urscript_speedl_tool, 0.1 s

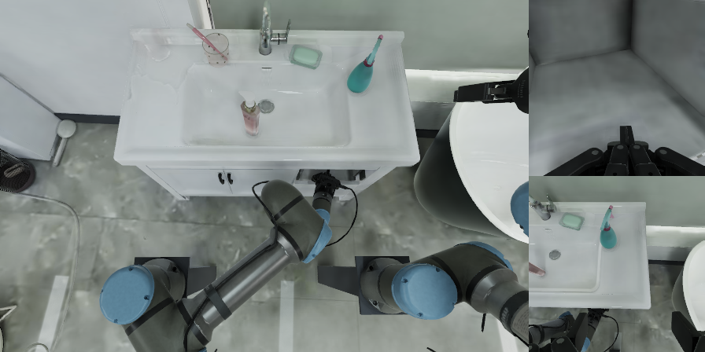R 420 474 309, -1 88 47, 100 -1 3, 88. L 306 1233 398, 29 50 81, 94 0 -34, 0. Camera 884, 1 96 29, 100 -1 0

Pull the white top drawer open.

speedl(in_tool([0.000, 0.000, 0.000, 0.00, 0.00, 0.00]), a=5) # right
rq_move(0) # right
speedl(in_tool([0.000, 0.000, 0.000, 0.00, 0.00, 0.00]), a=5) # left
rq_move(255) # left
